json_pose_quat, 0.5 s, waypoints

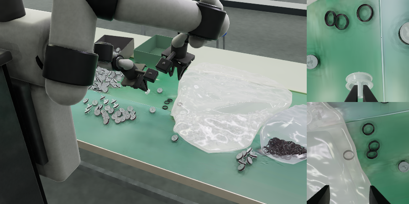R 480 -179 163, 11 10 -99, 18 98 12, 32. L 469 -57 82, 41 -33 -85, -89 8 -46, 4. Camera -441 -506 692, 76 34 -55, 41 -91 0
{"right": {"position": [0.480, -0.179, 0.163], "rotation": [0.049, 0.095, 0.993, 0.055], "gripper": 0.032}, "left": {"position": [0.469, -0.057, 0.082], "rotation": [0.053, -0.624, 0.732, -0.268], "gripper": 0.004}}

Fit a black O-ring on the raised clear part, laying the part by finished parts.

{"right": {"position": [0.479, -0.144, 0.055], "rotation": [0.222, -0.145, 0.963, 0.055], "gripper": 0.033}, "left": {"position": [0.454, 0.070, 0.125], "rotation": [-0.157, -0.612, 0.636, -0.442], "gripper": 0.000}}
